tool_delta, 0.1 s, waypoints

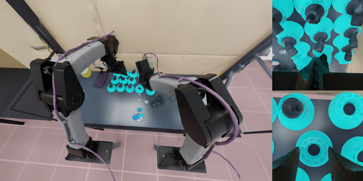R 50 546 374, 5 69 73, 100 -1 -7, 41. L -87 490 373, 17 98 12, 24 -16 96, 0. Camera 587, -3 89 46, 100 3 0

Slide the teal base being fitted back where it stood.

R501498500501499499516 L500500500500500500500
